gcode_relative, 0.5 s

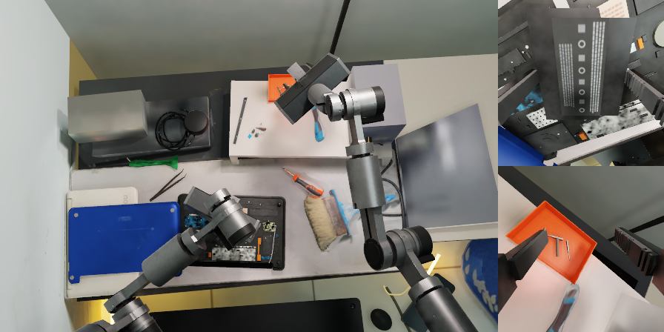R 680 -138 145, 58 9 -81, 55 -78 30, 64. L 359 56 33, 1 0 -100, -52 -85 0, 80. Camera 159 8 1310, 26 -1 -97, -7 -100 0

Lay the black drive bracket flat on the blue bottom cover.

T1 G91 G1 X0.0 Y0.0 Z0.0 A0.0 B0.0 C0.0 S63.4
T2 G91 G1 X-1.3 Y4.0 Z51.6 A0.0 B0.0 C0.0 S70.4
